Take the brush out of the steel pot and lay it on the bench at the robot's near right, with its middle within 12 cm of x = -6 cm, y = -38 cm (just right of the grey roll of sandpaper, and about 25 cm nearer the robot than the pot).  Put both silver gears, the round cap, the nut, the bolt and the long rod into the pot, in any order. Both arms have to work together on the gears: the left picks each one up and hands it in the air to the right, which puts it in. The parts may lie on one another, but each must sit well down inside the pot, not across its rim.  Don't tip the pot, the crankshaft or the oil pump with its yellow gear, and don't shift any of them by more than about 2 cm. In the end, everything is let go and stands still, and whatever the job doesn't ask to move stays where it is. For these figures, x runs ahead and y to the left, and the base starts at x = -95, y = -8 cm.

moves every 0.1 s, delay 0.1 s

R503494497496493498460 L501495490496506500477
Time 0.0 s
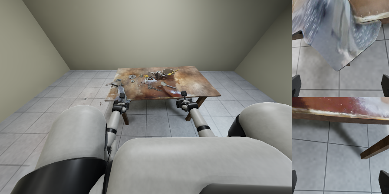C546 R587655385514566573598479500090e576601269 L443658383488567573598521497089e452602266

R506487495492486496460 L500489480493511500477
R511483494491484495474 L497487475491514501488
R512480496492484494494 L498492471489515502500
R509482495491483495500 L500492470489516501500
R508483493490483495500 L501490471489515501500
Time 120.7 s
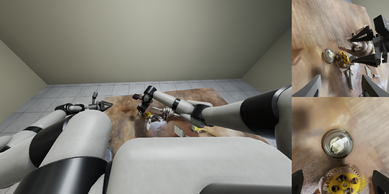C546 R492646355473595515550501586075e562576297 L437623349582533547551421466045e410563251

R500507502
R500505502501499499500
R501503501
hold
hold
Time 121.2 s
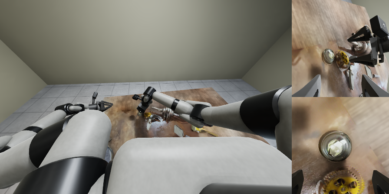C546 R492647356473595516550500587075e560576297 L437623349582533547551421466045e410563251

hold
R497511501
R493520502
R489528501
R484532500
R489520499
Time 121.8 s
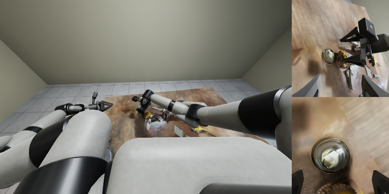C546 R490656359475595517550497587075e555577297 L437623349582533547551421466045e410563251

R491512499
R493513503
R494513502
R496510499
R497507499
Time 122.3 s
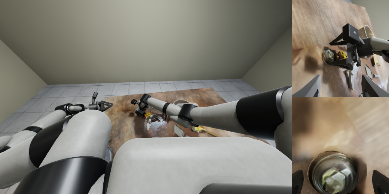C546 R486664359474595517549498587075e548577297 L437623349582533547551421466045e410563251

R499506499
R499505498
R499504498
R500502499499500501465
R500501500499500501465
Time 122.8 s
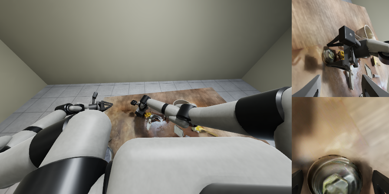C546 R486666359474595517549498587068e546577297 L437623349582533547551421466045e410563251

R500500500499500500479
R501501500499500500485
R501501499499501500485
R502501499499501500485
R502489499
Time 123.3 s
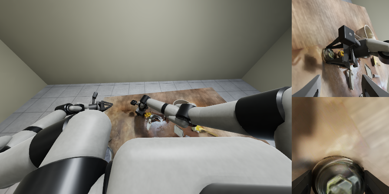C546 R485666359474595516549499587056e546576297 L437623349582533547551421466045e410563251

R501477500
R503466502
R507458506
R515457505
R521459504
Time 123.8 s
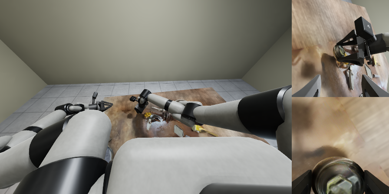C546 R485652358472595514550502587056e553575298 L437623349582533547551421466045e410563251

R531463504
R536466505
R534473505
R528478504
R514488500
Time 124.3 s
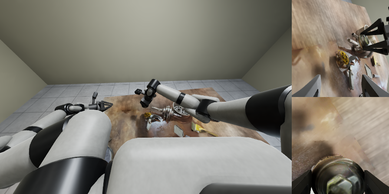C546 R498635359474595516550500587056e567571299 L437623349582533547551421466045e410563251

R505496500
hold
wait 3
R515499500500499500490
R530499501500498501490
R531500504
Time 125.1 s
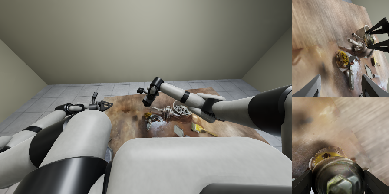C546 R503633359472595515549501587056e572569298 L437623349582533547551421466045e410563251

R533501503501499499490
R531499501501497501490
R536499502501497501490
R529501503
R526501501500498499490
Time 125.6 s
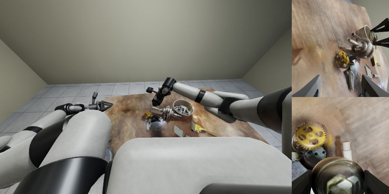C546 R521633361472595515547500589056e586563295 L437623349582533547551421466045e410563251

R526499501500496501490
R537498503501497500490
R531500504
R528499503501499500490
R528499502501497502490
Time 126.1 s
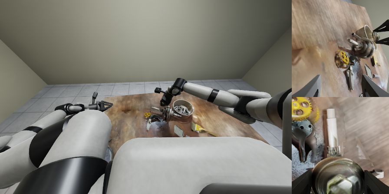C546 R534633361471595513543501590056e595557291 L437623349582533547551421466045e410563251

R540500503501498500490
R530500503
R526499503501499499490
R530499504501497500490
R540499504502497500490
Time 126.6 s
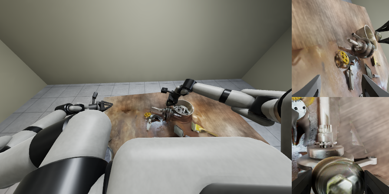C546 R546633361468594512538501592056e602553287 L437623349582533547551421466045e410563251

R533500504
R530501503500500499490
R530503502500497501490
R537503503501497500490
R532503502
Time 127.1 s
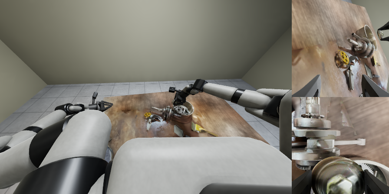C546 R561633363466593512534500594056e607549283 L437623349582533547551421466045e410563251

R521516499500499500490
R516527500
R517532499500498500490
R508534498
R498530500
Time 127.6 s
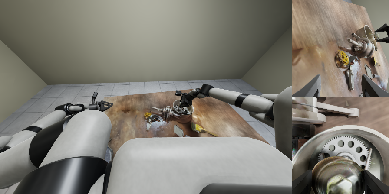C546 R574643363467594512532499595056e608552281 L437623349582533547551421466045e410563251

R494525501
R495517501
R498513503
R499513503
R499512504
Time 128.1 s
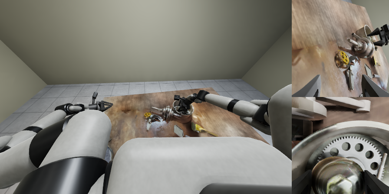C546 R573653362466594510531501595056e605559282 L437623349582533547551421466045e410563251

R498510503
R498509502
R498508502
R499506503
R499507503
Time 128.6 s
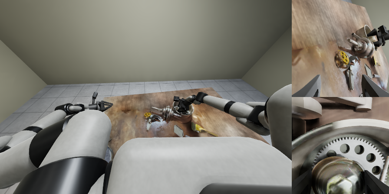C546 R573657362466594511531500595056e603562283 L437623349582533547551421466045e410563251

R499507503
R498504502501500500514
R498502502501500500511
R499500503501500500508
R500500503
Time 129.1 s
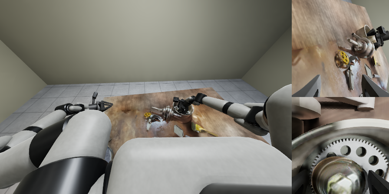C546 R573659362466594511531501595065e602563283 L437623349582533547551421466045e410563251

R500500502
R499501502
R499500502
hold
hold
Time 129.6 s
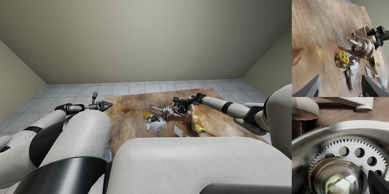C546 R573659363466593511531500595065e602562283 L437623349582533547551421466045e410563251

hold
R500487500
R500475500
R504460500
R510451500
R520450496
R525454490
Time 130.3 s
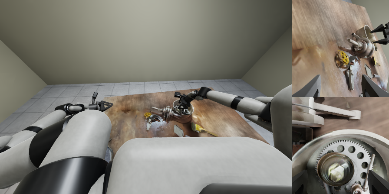C546 R573643364465593513531498595065e607554281 L437623349582533547551421466045e410563251

R527465488
R524473488
R512487491
R503497494
R499501495
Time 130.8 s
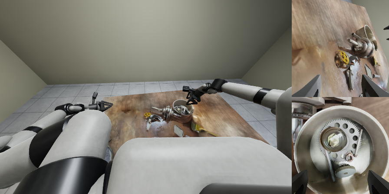C546 R583629361468594514532497595065e613542276 L437623349582533547551421466045e410563251

R497501495
R497501495
R497501495
R499501497
hold
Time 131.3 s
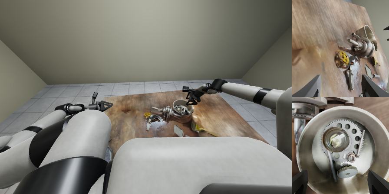C546 R583629361467594512532499595065e613542276 L437623349582533547551421466045e410563251

hold
hold
hold
hold
hold
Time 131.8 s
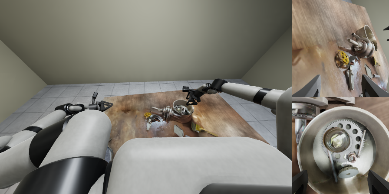C546 R583629360467594512532499595065e613542276 L437623349582533547551421466045e410563251

hold
hold
hold
hold
hold
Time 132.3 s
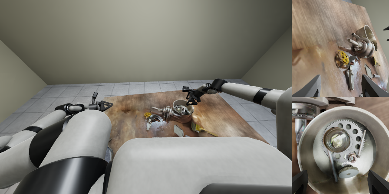C546 R583629360467594512532499595065e613542276 L437623349582533547551421466045e410563251

hold
hold
hold
hold
hold
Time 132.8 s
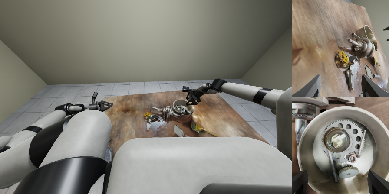C546 R583629360467594512532499595065e613542276 L437623349582533547551421466045e410563251

done
